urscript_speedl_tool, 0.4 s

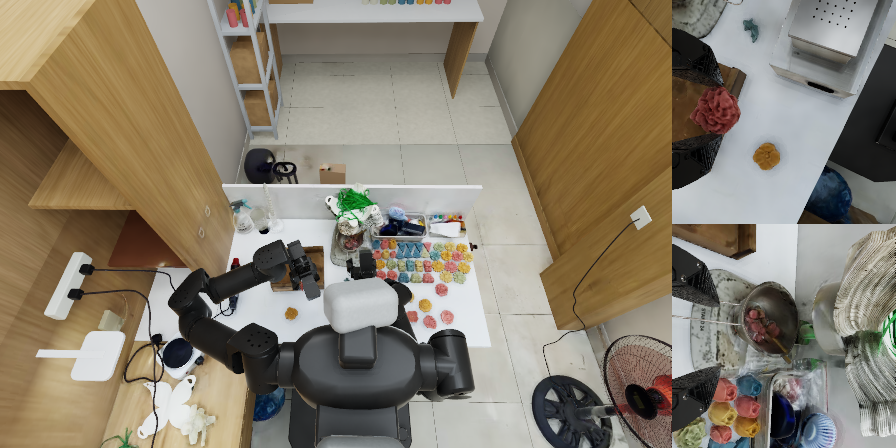R 75 1264 621, -6 60 79, 100 0 7, 61. L -134 1195 481, 0 100 -1, -92 0 -39, 47. Camera 1395, -2 85 53, 100 2 0

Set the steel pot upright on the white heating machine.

speedl(in_tool([0.011, -0.063, 0.042, -0.10, -0.06, 0.07]), a=5) # right
rq_move(101) # right
speedl(in_tool([0.048, 0.034, -0.037, 0.00, 0.01, -0.03]), a=5) # left
rq_move(172) # left
